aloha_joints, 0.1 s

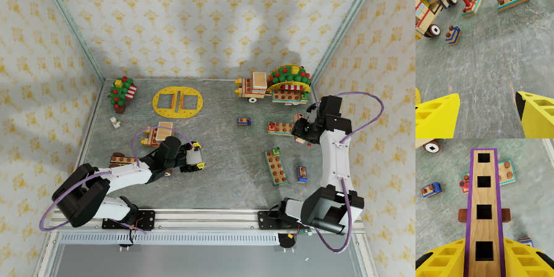R joints -17 72 68 -60 -9 7, 289 -361 199, 46 3 -89, -32 -93 -20, 31. L joints -39 78 28 16 16 37, 238 29 99, 41 -74 -54, -90 -22 -38, 61. Camera -165 3 954, 49 -1 -87, 0 -100 1
[-0.674, 1.356, 0.488, 0.276, 0.284, 0.642, 0.66, -0.296, 1.262, 1.191, -1.043, -0.160, 0.128, 0.34]

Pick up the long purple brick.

[-0.793, 1.579, 0.461, 0.819, 0.085, 0.540, 0.67, -0.231, 1.325, 1.287, -1.210, -0.218, 0.271, 0.00]
